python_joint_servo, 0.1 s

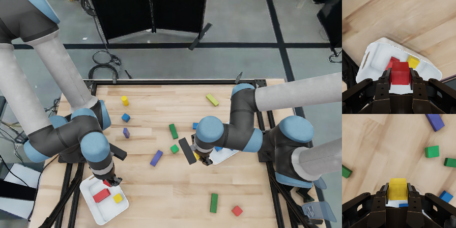R joints -191 -100 136 -126 -90 -36, -66 -97 138, 0 0 -100, 91 41 0, 28. L joints -242 -123 152 -126 -100 -123, -168 265 141, -19 10 -98, -48 -88 0, 28. Camera -309 15 1029, 43 0 -90, -1 -100 -1
right.servo_j([-3.326, -1.744, 2.377, -2.204, -1.568, -0.620])
right.gripper.move(0.028)
left.servo_j([-4.222, -2.144, 2.656, -2.206, -1.752, -2.147])
left.gripper.move(0.028)

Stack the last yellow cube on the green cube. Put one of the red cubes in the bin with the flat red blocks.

right.servo_j([-3.390, -1.559, 2.246, -2.257, -1.568, -0.819])
right.gripper.move(0.000)
left.servo_j([-4.417, -2.007, 2.689, -2.450, -1.692, -2.594])
left.gripper.move(0.000)
